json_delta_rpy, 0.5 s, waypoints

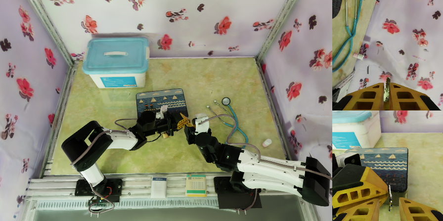R 227 -100 177, 89 32 -33, 30 -95 -10, 19. L 251 -79 164, 31 -94 -11, 34 1 94, 4. Camera -152 11 960, 49 -1 -87, -2 -100 0

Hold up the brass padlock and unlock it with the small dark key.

{"right": {"position": {"x": 2.3, "y": 1.3, "z": -5.5}, "rotation": {"roll": 0.5, "pitch": -0.6, "yaw": 1.5}}, "left": {"position": {"x": -0.1, "y": 0.1, "z": -1.0}, "rotation": {"roll": 0.2, "pitch": 0.2, "yaw": 0.0}, "grip": 0.00}}
